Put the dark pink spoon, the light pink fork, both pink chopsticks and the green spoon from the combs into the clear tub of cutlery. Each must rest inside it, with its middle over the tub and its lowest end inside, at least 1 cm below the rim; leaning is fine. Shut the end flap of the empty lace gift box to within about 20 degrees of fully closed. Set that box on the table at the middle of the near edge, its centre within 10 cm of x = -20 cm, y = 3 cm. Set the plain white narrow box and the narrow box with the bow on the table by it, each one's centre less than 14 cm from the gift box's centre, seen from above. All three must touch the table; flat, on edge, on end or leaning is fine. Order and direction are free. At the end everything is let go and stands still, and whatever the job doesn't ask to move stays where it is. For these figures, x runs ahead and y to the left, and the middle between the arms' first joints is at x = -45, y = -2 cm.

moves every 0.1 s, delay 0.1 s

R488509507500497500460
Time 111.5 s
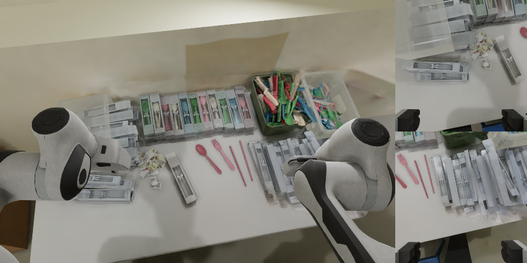C562 R585688313503600503600497498078e579604198 L432689317502600501600498499079e427604201

R476518514500493500460
R458533524499488500464
R444546531497485501486
R436556537496484502506
R433560540495483502500
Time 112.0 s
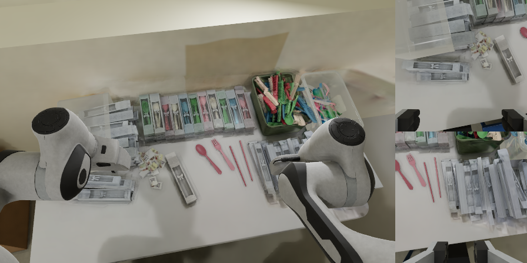C562 R573696320504600506599495511026e579601208 L432689317502600501600498499079e427604201

R433560544494483502500
R432558545494483502500
R432558546494483502500
R432558546495482502500
R433558546496482502500
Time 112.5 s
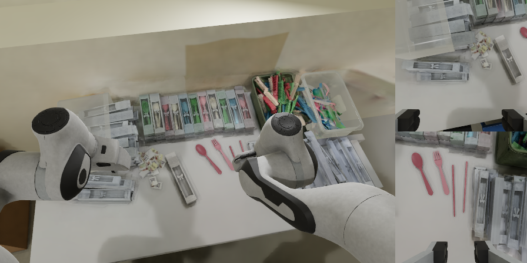C562 R549714334502600504595497532026e576599237 L432689317502600501600498499079e427604201

R435558546496481501500
R436558546497481500500
R436559546497481499500
R438563544498481499500
R441566542498481500500
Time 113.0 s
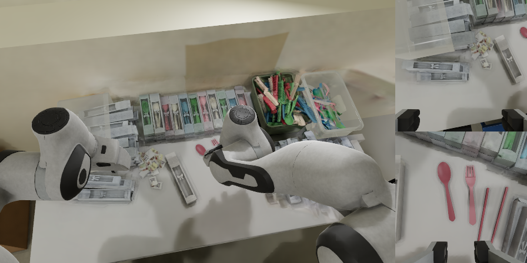C562 R526732348500600502585499552026e569608266 L432689317502600501600498499079e427604201

R456568533498486500500
R471568525499492500500
R485550517499496499500
R494531511500497498500
R498514508
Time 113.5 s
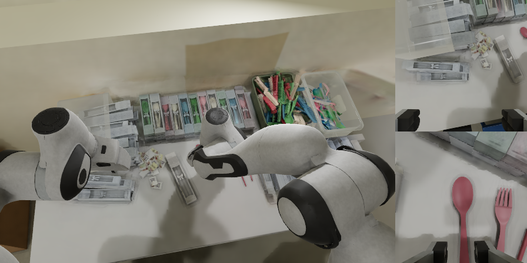C562 R515752356498600499579502561026e562621283 L432689317502600501600498499079e427604201

R499504506
R500501504
R501502503
R501503502
R500503501
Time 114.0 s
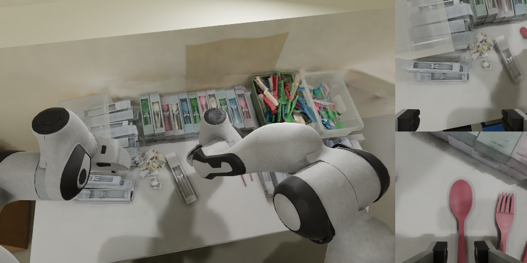C562 R515752357500600500578500562026e561623285 L432689317502600501600498499079e427604201

R500503500
R500503500
R500503500
R500503500
hold
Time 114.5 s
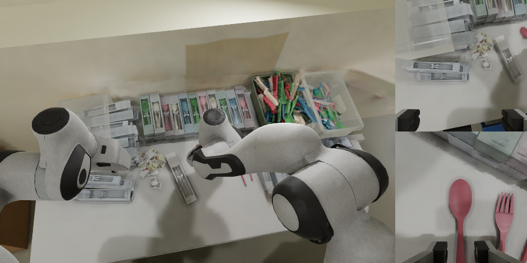C562 R515753357500600500578500562026e561623285 L432689317502600501600498499079e427604201

hold
hold
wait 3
R500510500
R499522499
R499527500
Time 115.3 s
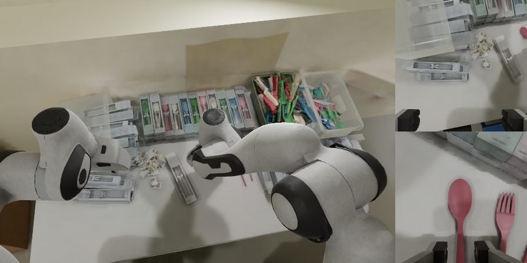C562 R515754357501600500578500562026e561625286 L432689317502600501600498499079e427604201

R498530501
R498525503
R497520503
R498511504
R498505503
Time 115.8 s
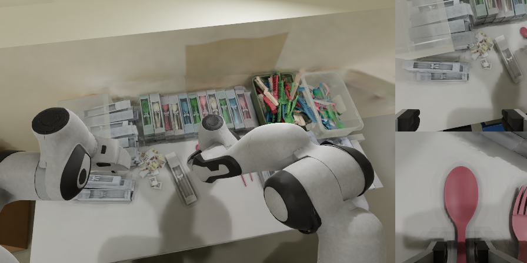C562 R515763356501600498578500562026e559629290 L432689317502600501600498499079e427604201

R498501503502501502500
R498499503502501502500
R498500502
R498502502
R499502501
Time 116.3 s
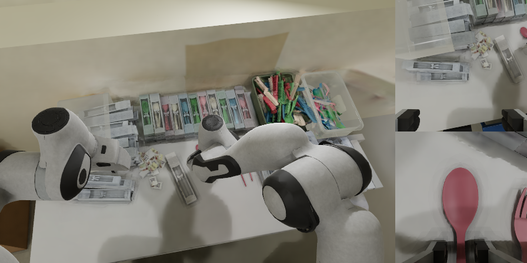C562 R515764357501600499579500562026e559630290 L432689317502600501600498499079e427604201

R500502500
R500502499
hold
R500501499501500500495
R500501499501500500495
R500501499500500500494
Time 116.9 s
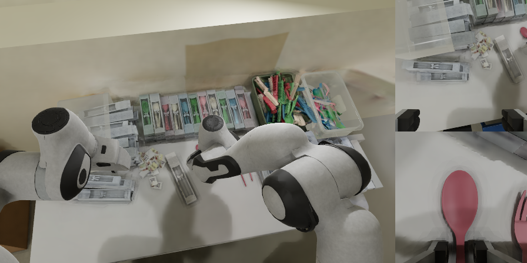C562 R514764358500600500579500562016e559630291 L432689317502600501600498499079e427604201

R500500498500500500494
R501500498500500500494
R501499499500500500495
R501499499500500500495
R501499499500500500495
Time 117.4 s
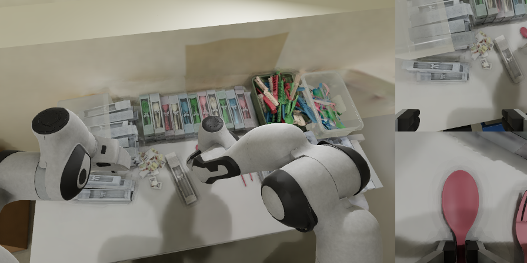C562 R514764358500600500579500562009e558630291 L432689317502600501600498499079e427604201

R501499499500500500495
R501499499500500500495
R501499499500500500495
R501499499500500500507
hold
hold
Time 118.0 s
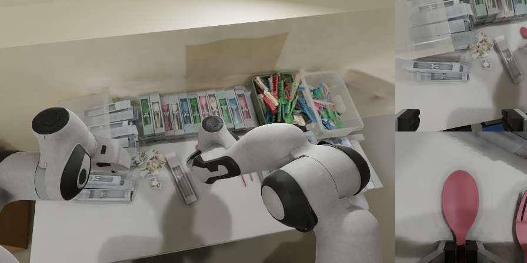C562 R514764358500600500579500562009e558630290 L432689317502600501600498499079e427604201

hold
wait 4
R504483500
R507467501
R524449505500503500500
R540436507499505500500
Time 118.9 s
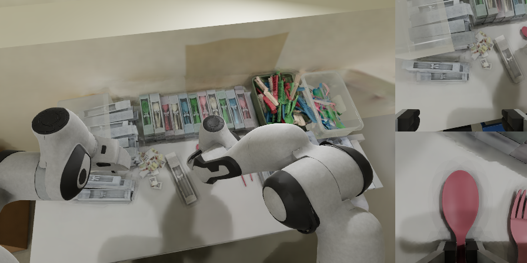C562 R516760358500600502579499561009e561627288 L432689317502600501600498499079e427604201

R557431508498507501500
R566430508498508502500
R570433507497508502500
R569436506497508502500
R567441508497508502500
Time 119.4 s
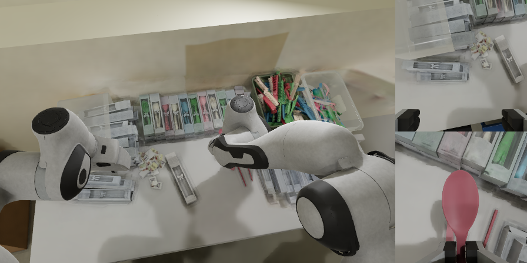C562 R541736363502600502586497552009e571614276 L432689317502600501600498499079e427604201

R567445511498508503500
R569454517498509503500
R573462522498509503500
R574473529498508503500
R574482537498508504500
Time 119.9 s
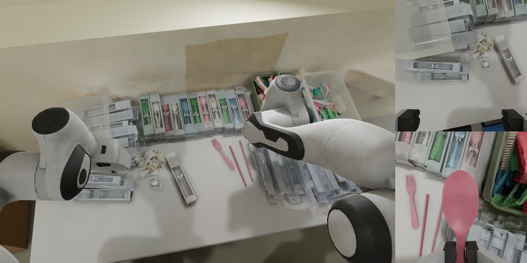C562 R571719368504600502592496540009e580608268 L432689317502600501600498499079e427604201

R573490543498508504500
R572497548498508504500
R572503553497508505500
R572507556497507505500
R573508558498507505500
